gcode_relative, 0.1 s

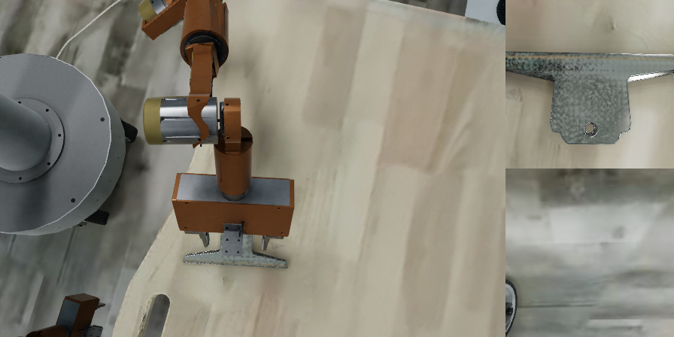R 395 -410 -399, 12 3 -99, 1 -100 -2, 84. L 713 -113 79, 9 -41 -91, -98 -21 0, 84. Camera 743 -120 748, -5 19 -98, 96 27 0

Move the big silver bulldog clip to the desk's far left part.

T2 G91 G1 X0.2 Y3.2 Z-15.9 A-0.1 B0.0 C0.5 S83.6
